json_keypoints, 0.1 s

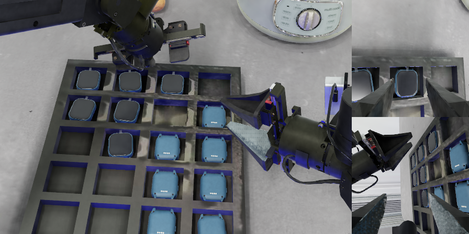R 348 -42 125, 41 88 -25, -3 -26 -97, 52. L 464 79 92, 45 -21 -87, 11 -95 29, 42. Camera -34 -38 625, 58 11 -80, 19 -98 0
{"right": {"points": [298.2, -146.8, 154.8, 349.1, -32.4, 159.9, 346.6, -50.8, 90.3]}, "left": {"points": [410.2, 104.2, 195.9, 467.7, 49.2, 100.8, 460.6, 108.2, 82.7]}}

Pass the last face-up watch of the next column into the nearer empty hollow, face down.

{"right": {"points": [303.1, -177.4, 156.1, 354.3, -67.6, 188.1, 354.0, -70.1, 116.1]}, "left": {"points": [420.0, 70.1, 180.6, 474.7, 41.9, 73.0, 466.2, 103.3, 70.4]}}
